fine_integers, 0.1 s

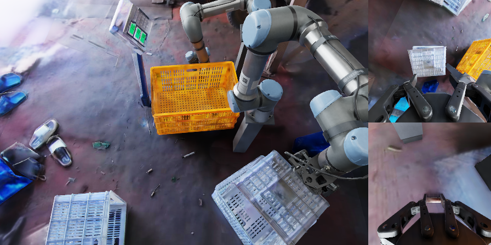R 292 -304 19, -45 13 -88, 29 96 0, 40. L -6 786 956, 0 0 -100, 60 -80 0, 88. Camera 381 1008 1749, 3 -45 -89, -100 -7 0
29241,-30371,1906,-3954,-26245,-927,4034,-639,78642,95566,-29774,-9965,-18,8758

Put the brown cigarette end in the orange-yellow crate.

30081,-30569,5582,-3676,-26496,-908,2975,-616,78632,95560,-29773,-9993,-14,8760
